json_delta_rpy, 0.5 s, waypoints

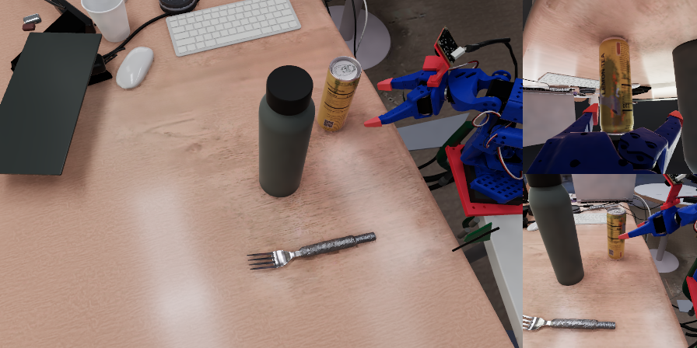R 182 -85 118, 79 -37 -48, 44 90 3, 71. Camera 350 320 605, 3 -45 -89, -100 -7 0

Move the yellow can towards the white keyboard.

{"arm": {"position": {"x": -2.7, "y": -9.2, "z": -1.2}, "rotation": {"roll": -0.3, "pitch": 0.2, "yaw": -2.2}}}
